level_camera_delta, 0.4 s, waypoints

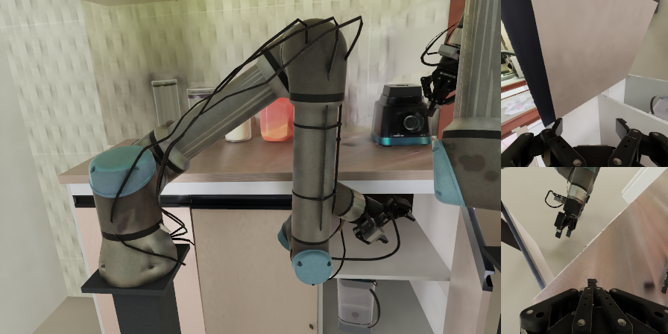R 485 190 967, -35 93 8, -57 -28 77, 0. L 362 468 826, 78 55 29, -61 76 20, 88. Camera 1019, -2 31 95, 100 6 0

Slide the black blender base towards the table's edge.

R502460573523498521501 L511322546460475464500
